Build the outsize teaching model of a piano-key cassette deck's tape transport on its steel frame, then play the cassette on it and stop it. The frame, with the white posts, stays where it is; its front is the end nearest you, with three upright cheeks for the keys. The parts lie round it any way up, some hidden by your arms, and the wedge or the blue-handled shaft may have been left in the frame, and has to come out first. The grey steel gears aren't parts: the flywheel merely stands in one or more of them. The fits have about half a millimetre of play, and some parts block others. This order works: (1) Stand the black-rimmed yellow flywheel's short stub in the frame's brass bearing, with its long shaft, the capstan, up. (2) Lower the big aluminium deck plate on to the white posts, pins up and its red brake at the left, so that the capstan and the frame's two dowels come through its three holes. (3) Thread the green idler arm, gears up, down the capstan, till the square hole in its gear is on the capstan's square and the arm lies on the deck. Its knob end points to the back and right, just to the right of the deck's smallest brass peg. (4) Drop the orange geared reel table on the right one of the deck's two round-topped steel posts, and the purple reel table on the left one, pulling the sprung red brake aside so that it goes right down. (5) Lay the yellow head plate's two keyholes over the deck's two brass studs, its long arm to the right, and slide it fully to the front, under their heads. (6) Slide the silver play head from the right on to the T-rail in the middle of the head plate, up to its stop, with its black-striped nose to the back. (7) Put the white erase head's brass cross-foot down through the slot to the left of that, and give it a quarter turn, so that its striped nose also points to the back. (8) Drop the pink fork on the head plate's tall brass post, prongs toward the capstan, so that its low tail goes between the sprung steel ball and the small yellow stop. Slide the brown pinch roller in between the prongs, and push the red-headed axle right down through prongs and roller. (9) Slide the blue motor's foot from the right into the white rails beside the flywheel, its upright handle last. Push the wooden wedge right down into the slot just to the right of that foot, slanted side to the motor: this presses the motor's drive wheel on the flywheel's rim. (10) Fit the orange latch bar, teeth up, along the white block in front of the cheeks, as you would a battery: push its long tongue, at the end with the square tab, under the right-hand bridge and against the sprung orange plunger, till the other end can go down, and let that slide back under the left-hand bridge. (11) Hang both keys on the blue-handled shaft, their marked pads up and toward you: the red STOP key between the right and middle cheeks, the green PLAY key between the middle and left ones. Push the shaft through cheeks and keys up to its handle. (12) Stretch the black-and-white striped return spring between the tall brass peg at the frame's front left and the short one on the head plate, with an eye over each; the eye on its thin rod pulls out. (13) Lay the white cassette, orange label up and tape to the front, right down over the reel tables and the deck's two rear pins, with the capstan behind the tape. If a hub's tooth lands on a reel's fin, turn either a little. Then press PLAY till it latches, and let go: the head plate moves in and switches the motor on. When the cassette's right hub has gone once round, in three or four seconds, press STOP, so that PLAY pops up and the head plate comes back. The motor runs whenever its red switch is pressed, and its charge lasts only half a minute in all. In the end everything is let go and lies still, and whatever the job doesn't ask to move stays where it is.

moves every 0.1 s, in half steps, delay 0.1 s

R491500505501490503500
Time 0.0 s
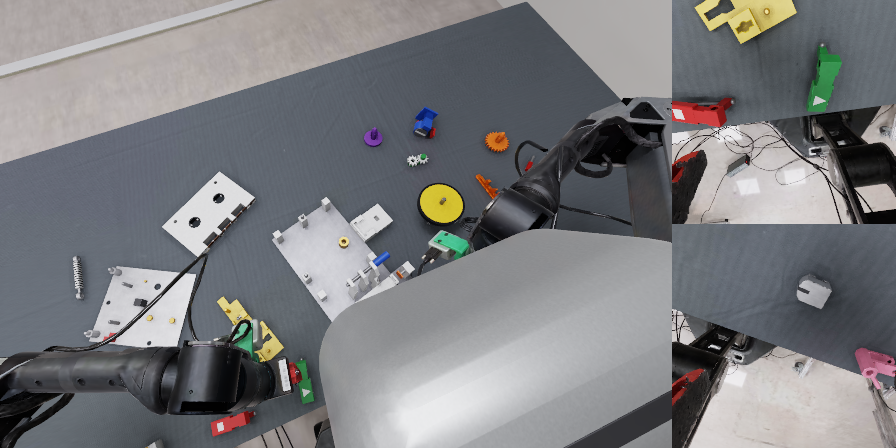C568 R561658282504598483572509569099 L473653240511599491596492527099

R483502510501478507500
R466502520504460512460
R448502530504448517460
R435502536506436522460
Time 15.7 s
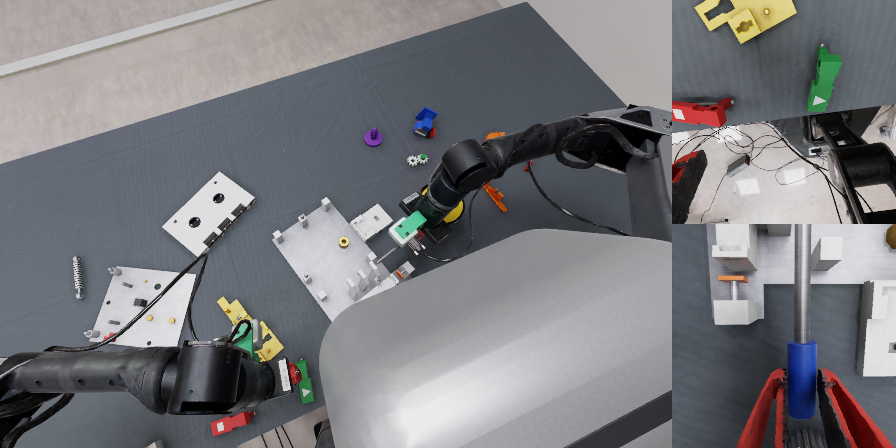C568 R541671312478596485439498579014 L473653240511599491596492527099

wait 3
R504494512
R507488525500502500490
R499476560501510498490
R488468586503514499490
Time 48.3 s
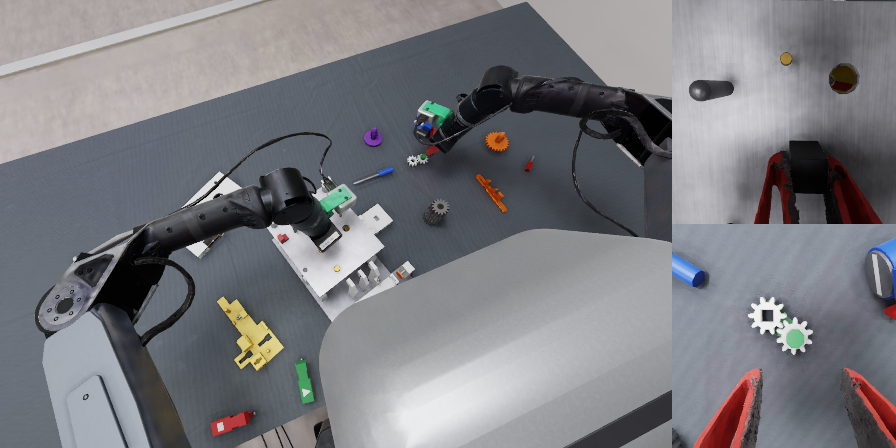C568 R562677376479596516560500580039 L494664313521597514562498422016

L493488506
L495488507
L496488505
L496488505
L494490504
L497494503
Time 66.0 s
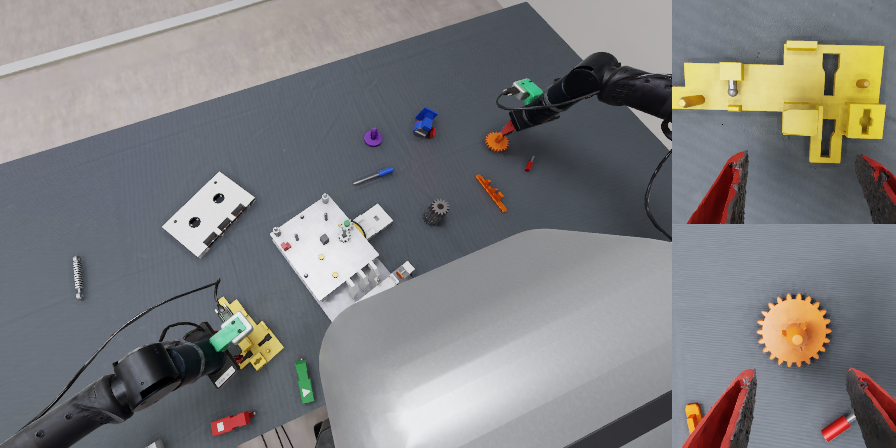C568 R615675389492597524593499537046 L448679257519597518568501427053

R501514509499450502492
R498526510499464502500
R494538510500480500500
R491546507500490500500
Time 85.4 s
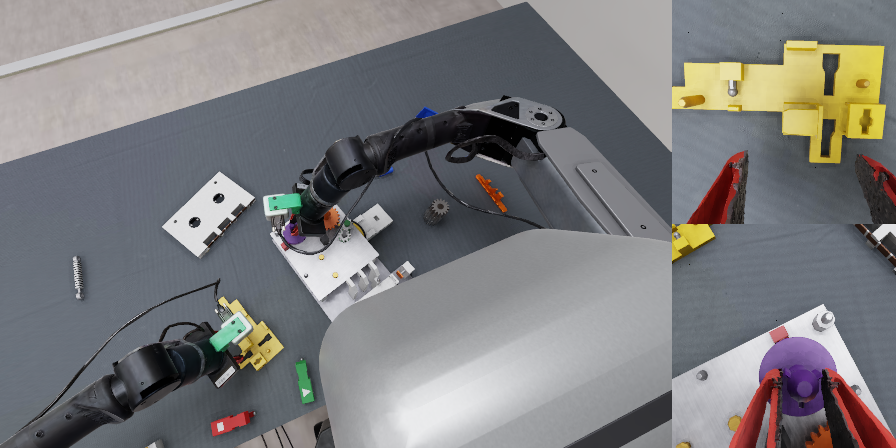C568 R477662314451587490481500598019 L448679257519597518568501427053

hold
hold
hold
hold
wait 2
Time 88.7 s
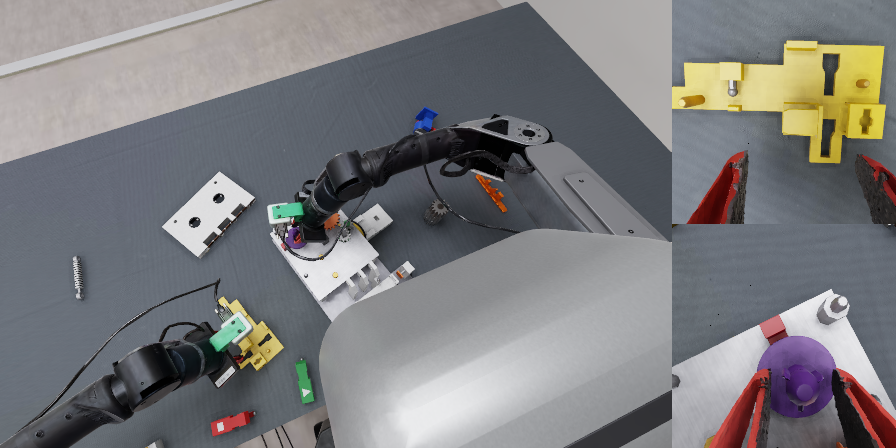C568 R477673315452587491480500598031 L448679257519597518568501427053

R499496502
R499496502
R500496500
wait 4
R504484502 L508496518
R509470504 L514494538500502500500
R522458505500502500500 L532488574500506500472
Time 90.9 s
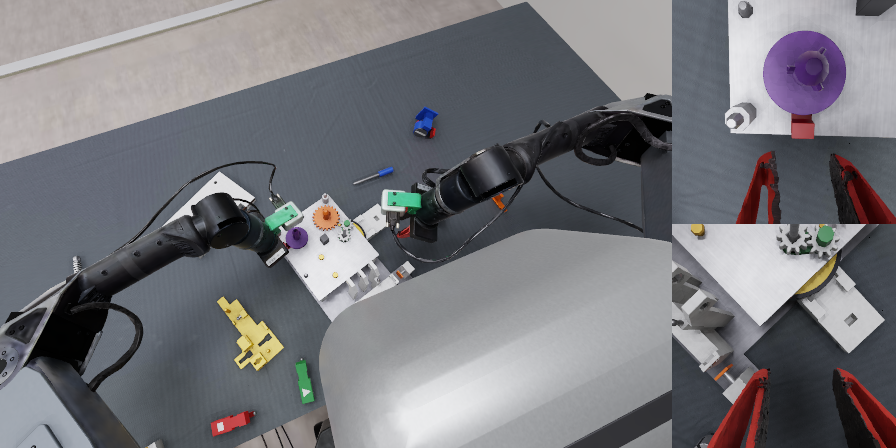C568 R536658314462593505512499599031 L469671308520597516562501421026

R650486510503526488500 L504498502
R650484509503528488500
R648484508502528490500
R649484506502528490500
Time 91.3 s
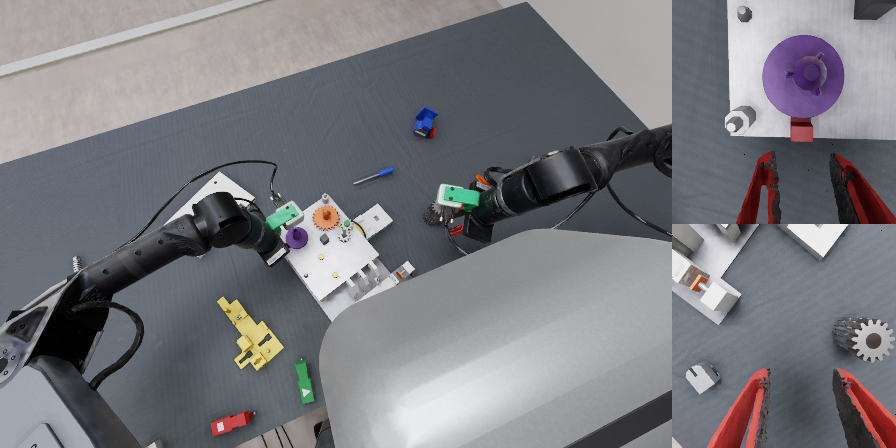C568 R562655314470595511527497596031 L469670309520597516561501421026

R649484506502528490500
R639484504504528491500
R631484503503528493500
R600488500500520494500
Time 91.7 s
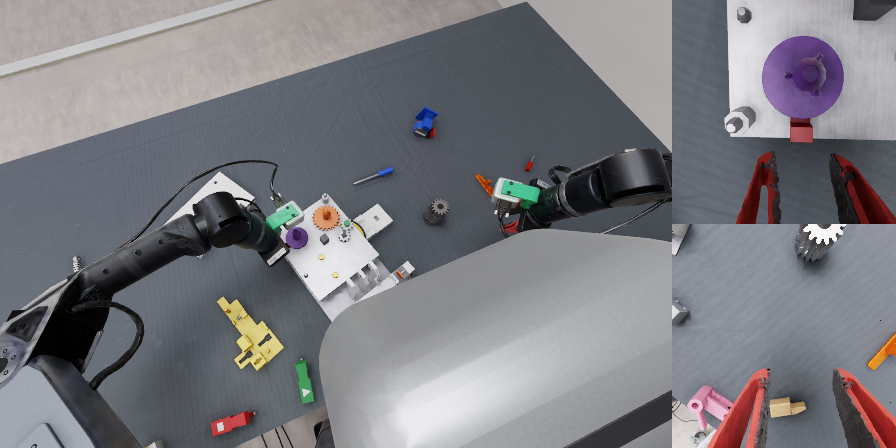C568 R588653315478596516540494591031 L469670309520597516561501421026

R574490500502516496500
R538494503501508498500
R516498502
R505498504
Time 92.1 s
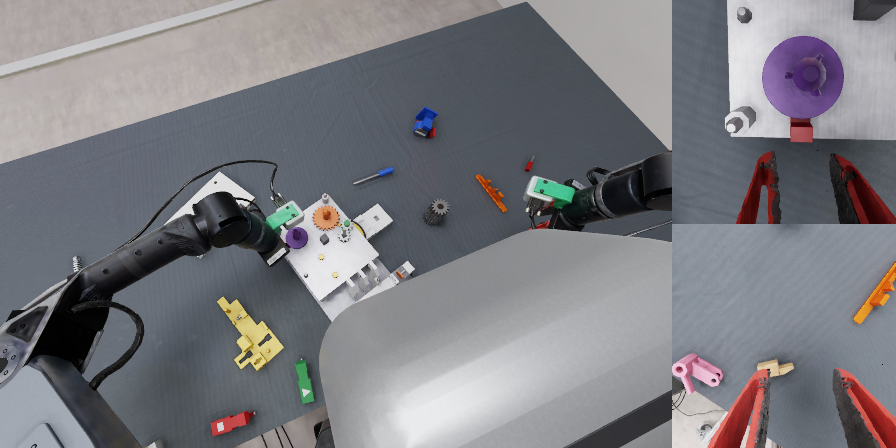C568 R599652314482597518547492588031 L469670309520597516561501421026

hold
hold
L503512503
L505524504
L507532503
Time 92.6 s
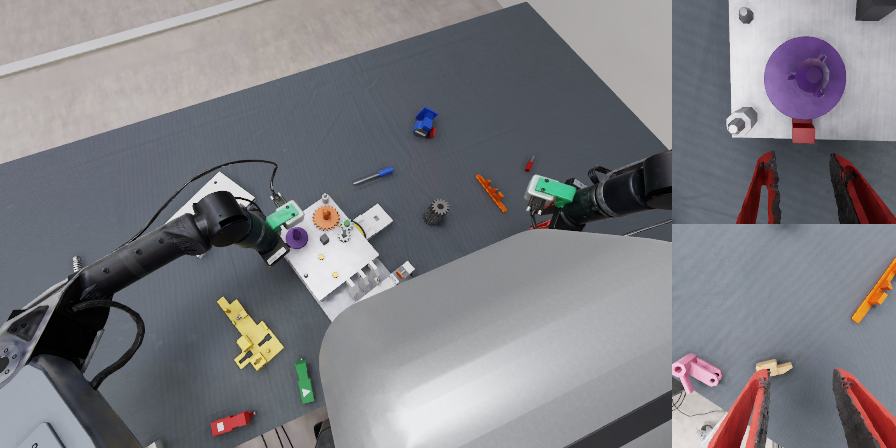C568 R600652315482597518547492588031 L469671309520597516561501421026

L509532504
L507526505
L507520503
L504512502
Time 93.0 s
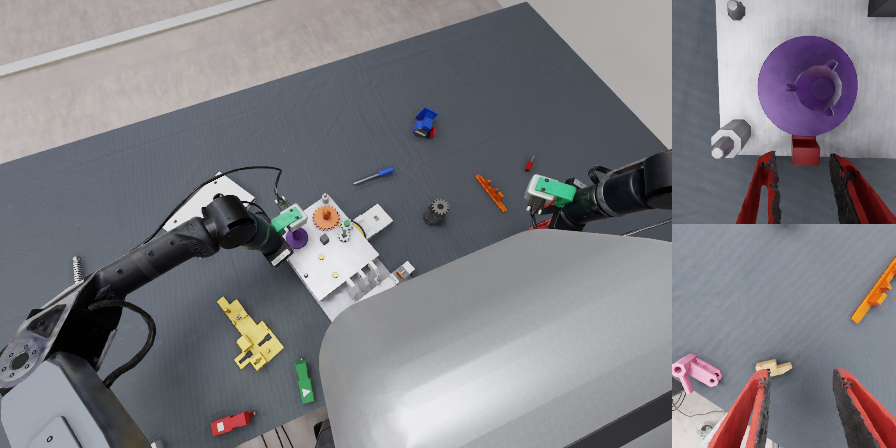C568 R600651315482597518547492588031 L470676310520597516561500421026

L504506502
L501502503501500498473
L502502501501500498473
L500502500500500500487
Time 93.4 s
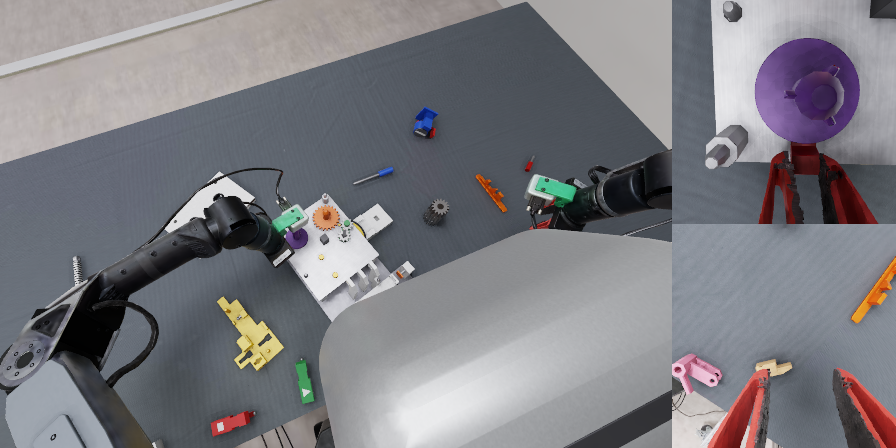C568 R600651315482597518547492588031 L471677310520597516561500421013

L500502500500500500487
L500502500500500500487
L493502495
L488504493
L485504489497500501490
L478506486
L476506486496498505490
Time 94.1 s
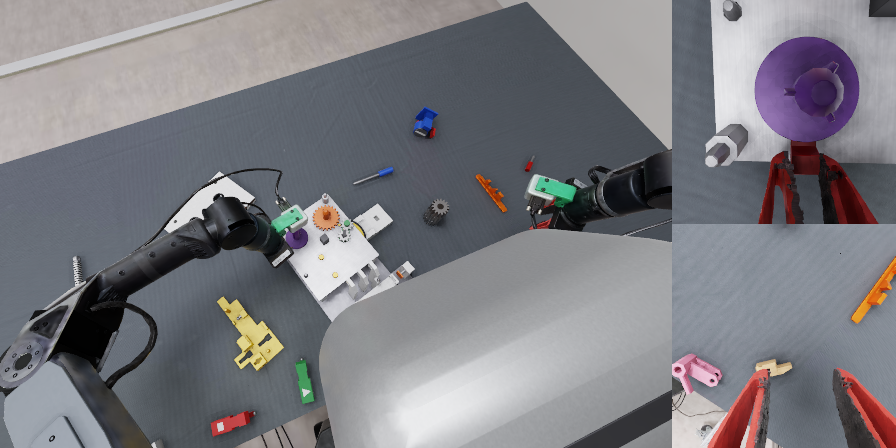C568 R600651315482597518547492588031 L470677310521596516561500421014

L472506484496496505490
L478506486496498505490
L481506488
L482506490
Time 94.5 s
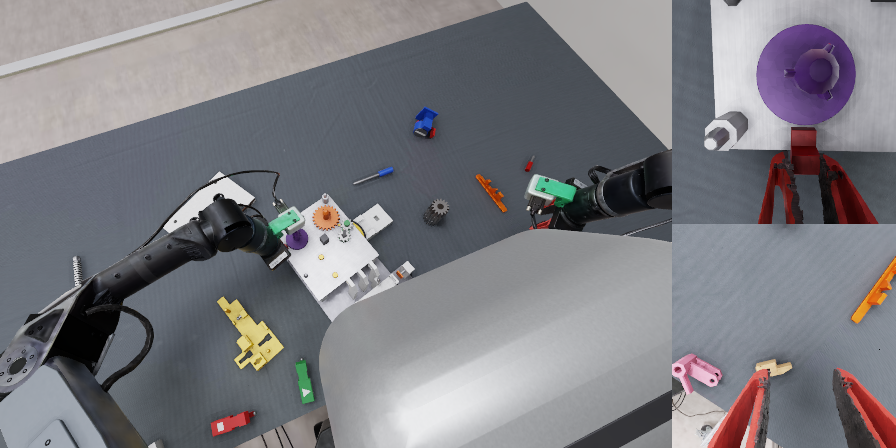C568 R600651315482597518547492588031 L469677309520597516561500421014

L484506491
L492506494497498501490
L499504497
L506502502500500500490
L511500505501500498490
L507502503501500498514
L506502502501500498511
L504500502500500500508
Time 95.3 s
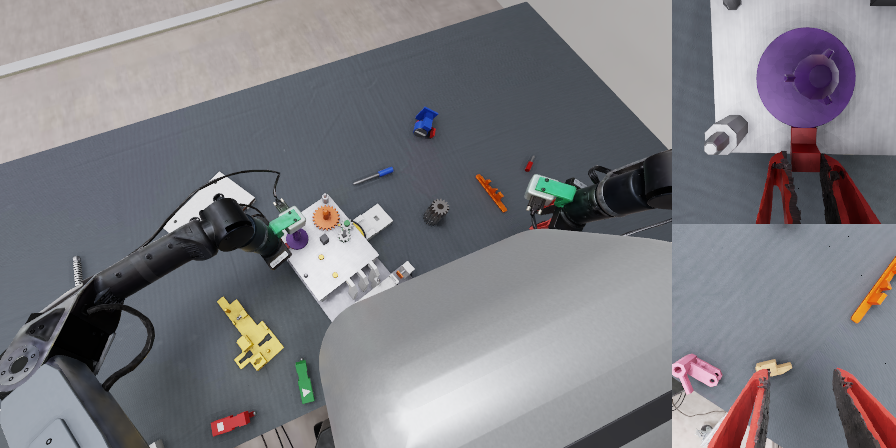C568 R600651315482597518547492588031 L470678309521597516561500421020

L503498503
L503496503
L505496504
L505496504
L503498503
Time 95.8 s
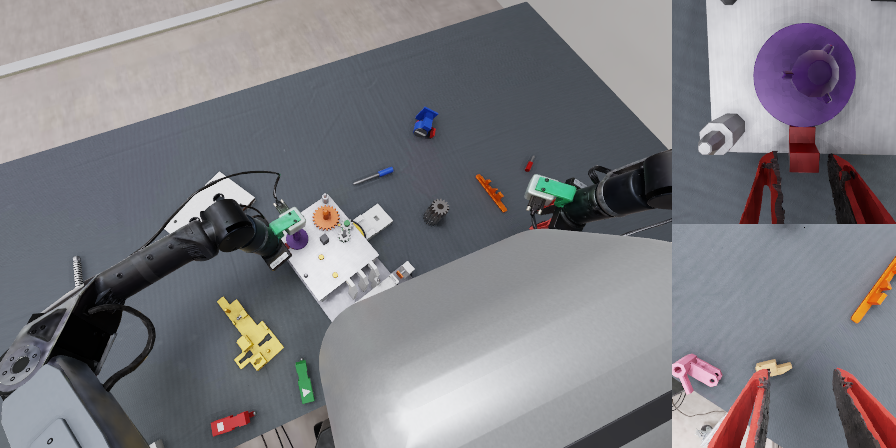C568 R600651315482597518547492588031 L470678309521597515561499421024

hold
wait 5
L497484497
L492470494
L484460487
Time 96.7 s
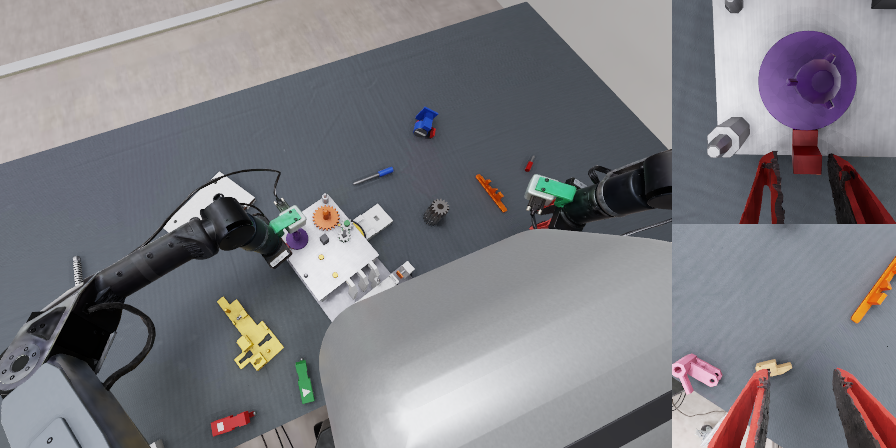C568 R600651315482597518547492588031 L470676310521597516561500420024

L480462476
L469484444498496499500
L460502418498494499500
L448520385497492501529
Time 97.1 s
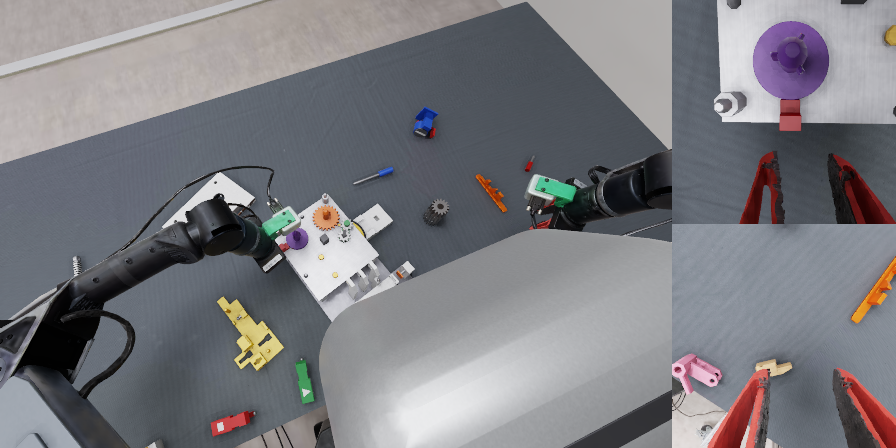C568 R600651315482597518547492588031 L467670303521596517561500420024

L441526371499490502529
L437528361497490501517
L435526360497490501500
L440524369498490499500
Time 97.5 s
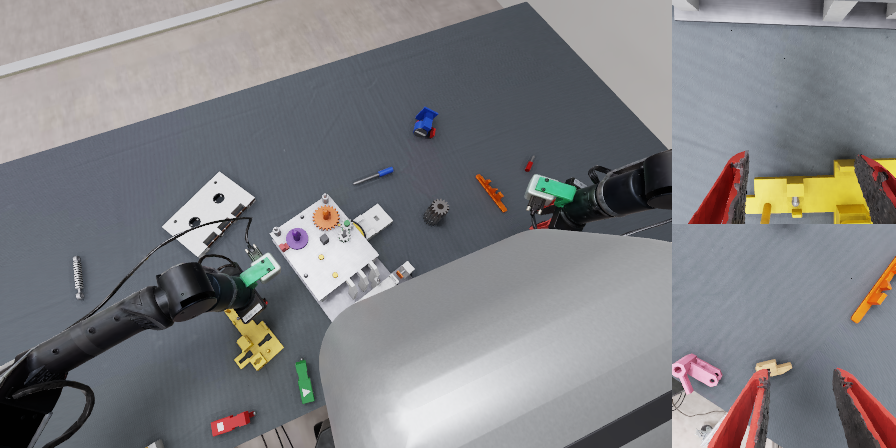C568 R600651315482597518547492588031 L458674280520596518564501423053

L446522376498492499500
L456516404497494501500
L467512428497494501500
L484506465
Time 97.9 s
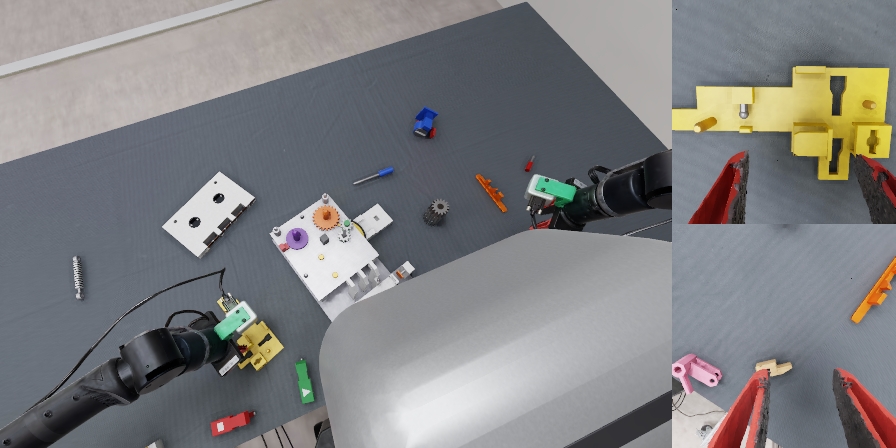C568 R600651315482597518547492588031 L449678260519596518567500426053

L494502482
L499500493
L500500496
L498500495
L498500495
L500500496
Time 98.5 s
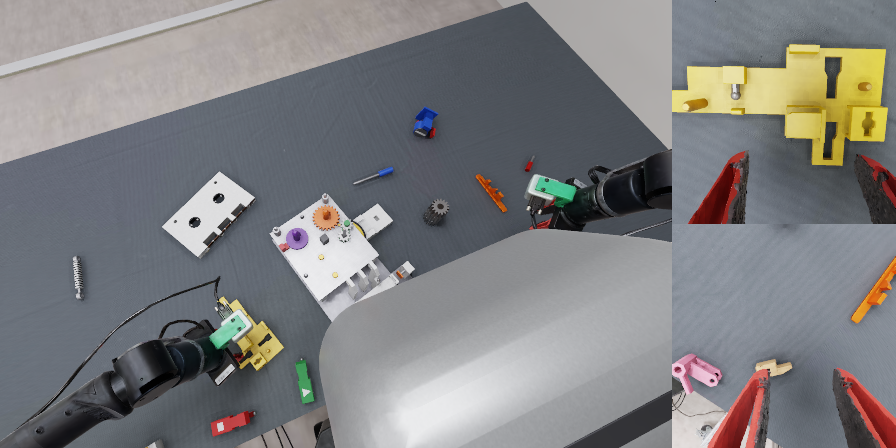C568 R600651315482597518547492588031 L448678257519596518568500426053

hold
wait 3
L506520502499500502493
L511542505499500502493
L518550508498502499495
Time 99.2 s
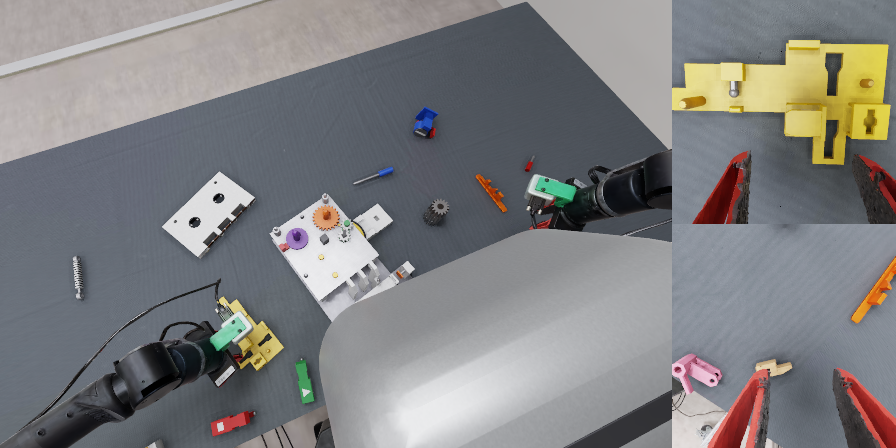C568 R600651315482597518547492588031 L448681257518597518567501426048

L517548511
L512536512
L510528506
L507514505
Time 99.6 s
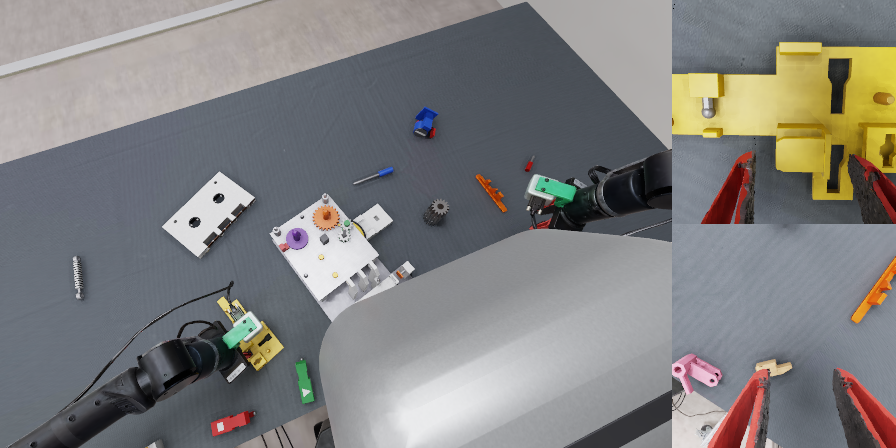C568 R600651315482597518547492588031 L450689258519597517567501426046

L505506504
L504502506500500500460
L502502505500498500460
L503502503500500500468
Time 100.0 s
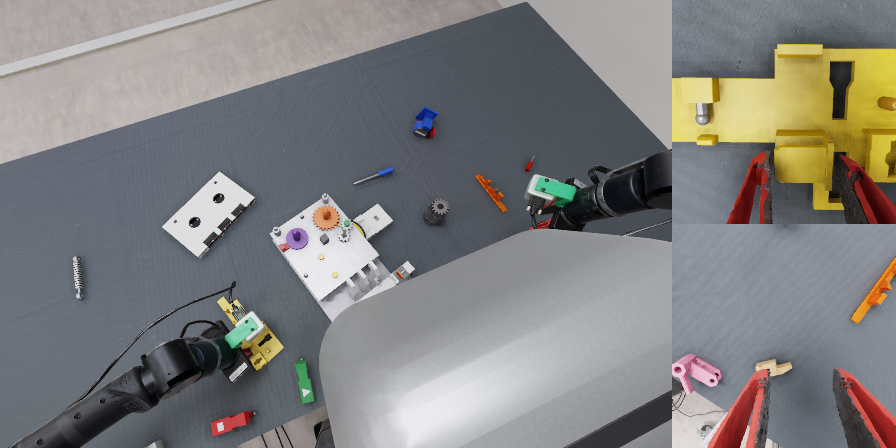C568 R600651315482597518547492588031 L451690258519597517567500425029

L503502503500500500473
L503502503500500500473
L503502503500500500473
hold
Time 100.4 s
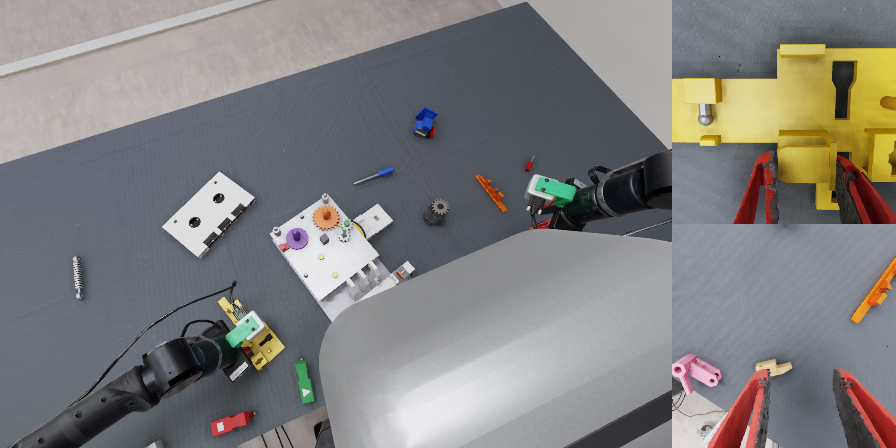C568 R600651315482597518547492588031 L451690258519597517566501425027

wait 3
L500482500
L499462497
L504442506500506500490
L512434514502514501490
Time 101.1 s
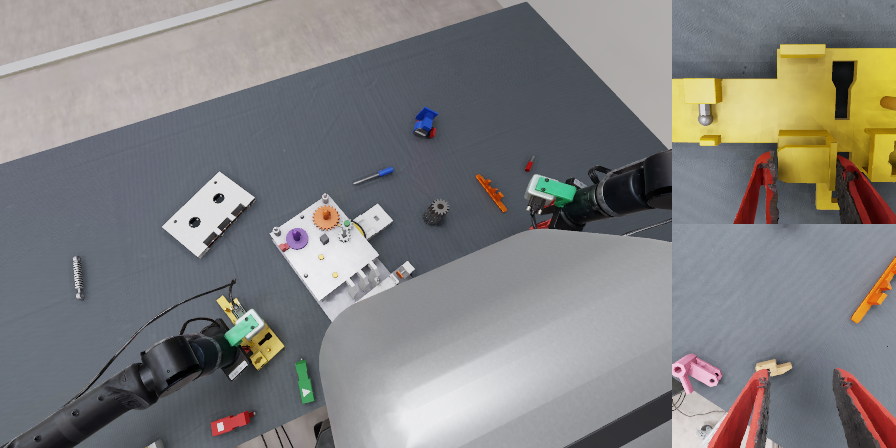C568 R600651315482597518547492588031 L451686259518597517566500425027

L535428541502538501490
L561426562503560499490
L584420585503576497490
L585420587503580499490
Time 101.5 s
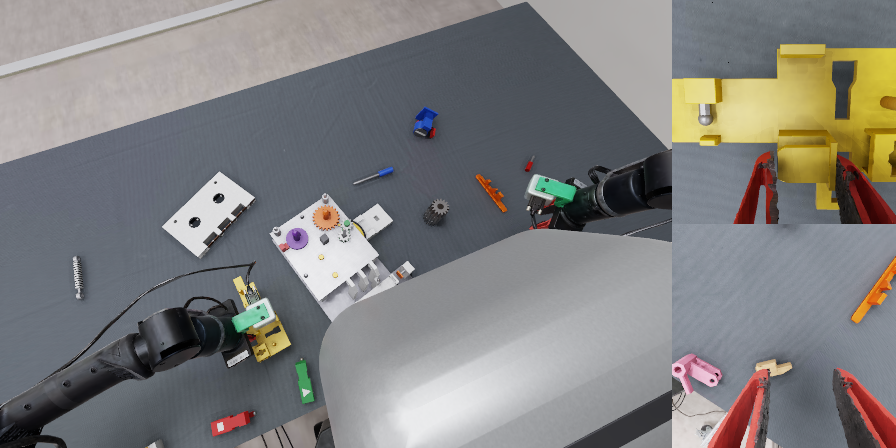C568 R600651315482597518547492588031 L459673266523597510541499409027

L586426590503578499490
L584434585503574499490
L587458586503578499490
L593476589500584500490
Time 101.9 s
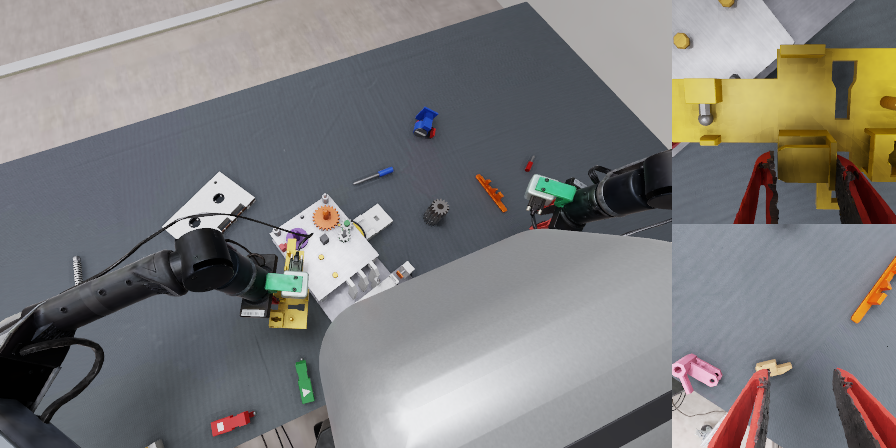C568 R600651315482597518547492588031 L474661282525597497487500401027

L597490588500586500490
L600492587500586500490
L585506572500568500490
L571520558498554499490
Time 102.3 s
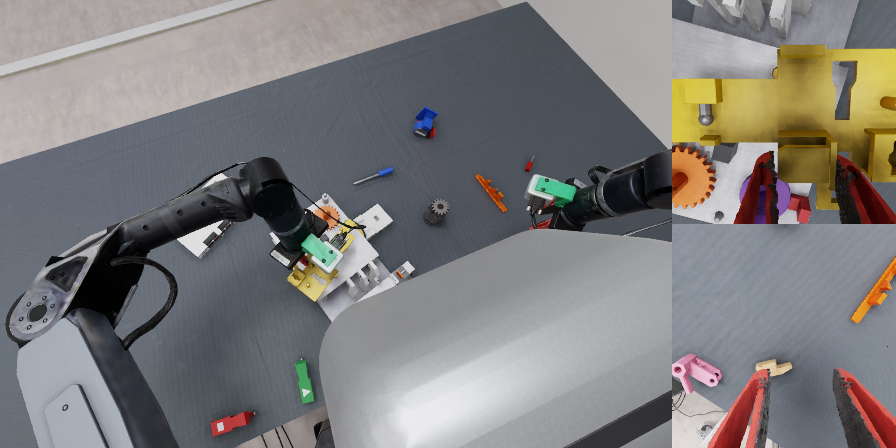C568 R600651315482597518547492588031 L490660300519597484434501425027

L544544529498532499490
L523562512498514499490
L507556499498506499490
L498542499
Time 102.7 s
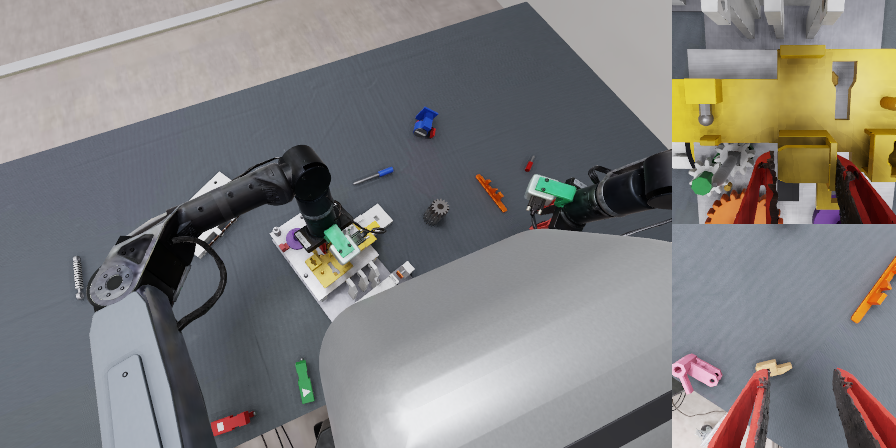C568 R600651315482597518547492588031 L498669305516597480420500439027

L500516500
hold
L499496502
L497496501
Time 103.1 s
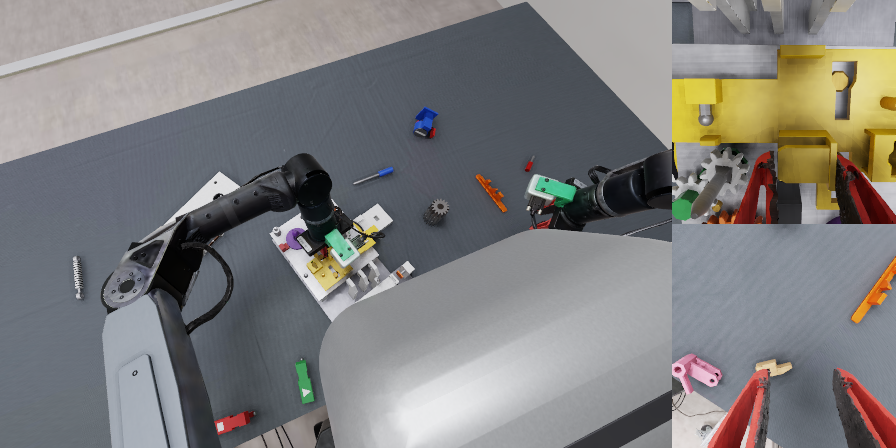C568 R600651315482597518547492588031 L498673305516597479421500439027

L497496501
L497496501
hold
hold
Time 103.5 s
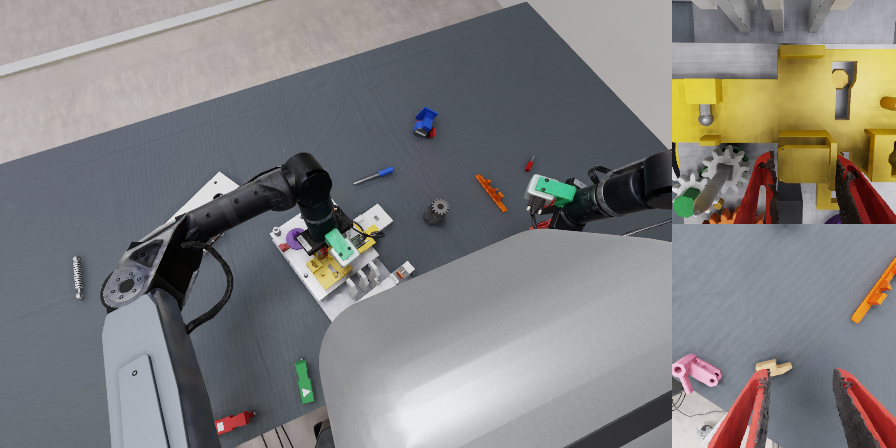C568 R600651315482597518547492588031 L498673306516597480420500440027

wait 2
L498506499
L498512499
L499516497
L501516498
L501514498
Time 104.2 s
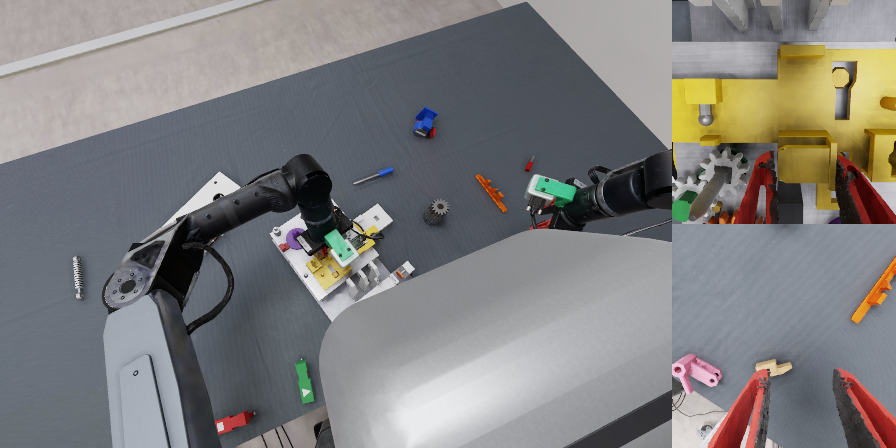C568 R600651315482597518547492588031 L498674305515597480420500440027

L500512500
L501514498
L501518498
L502514496
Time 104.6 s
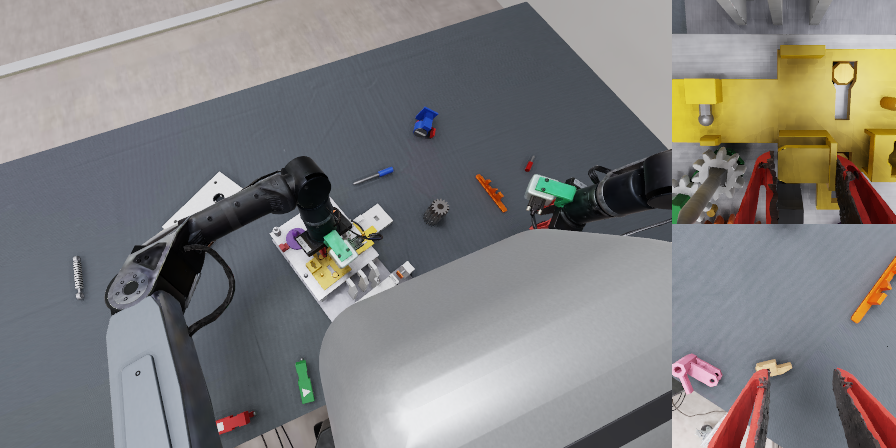C568 R600651315482597518547492588031 L498676306516597480420500440027

L502508496
L502504496
L501504498
L501504498
L501504498
L501502498
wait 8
L502500496
L502498496
L502498496500502500514
L501498498500502500507
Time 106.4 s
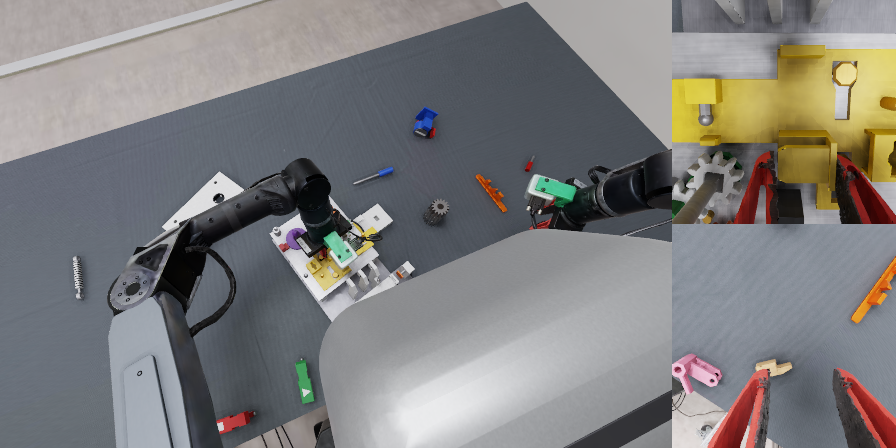C568 R600651315482597518547492588031 L498677306516597480420500440028

L500498500500500500505
L500494504
L500492504
L500494504
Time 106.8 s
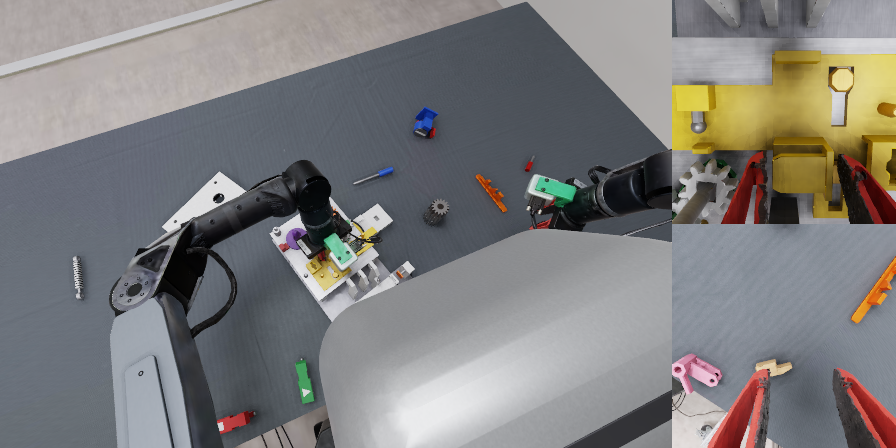C568 R600651315482597518547492588031 L498678305515596479420499440034

L498494504
L504498495
L509498489
L512500486499502497500
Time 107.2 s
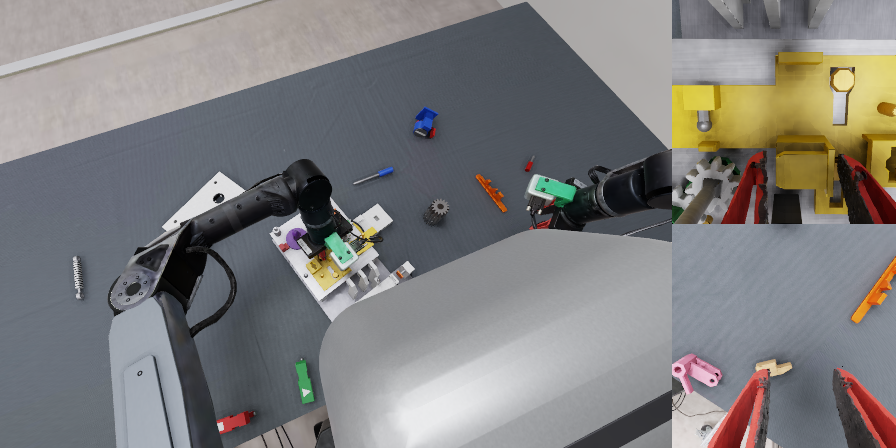C568 R600651315482597518547492588031 L498677305515597479420500440034

L511502485
L511502483
L511502483
L508502486
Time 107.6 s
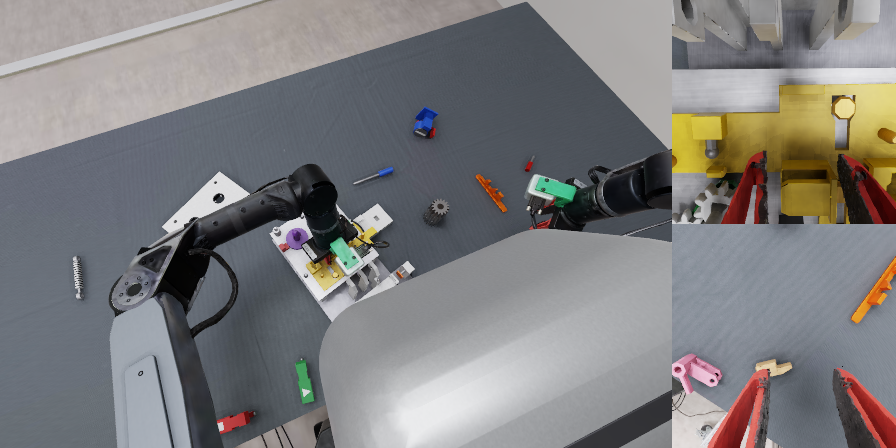C568 R600651315482597518547492588031 L501676302516596479419501441034

L508504486
L504504491
L500502496
L496502498
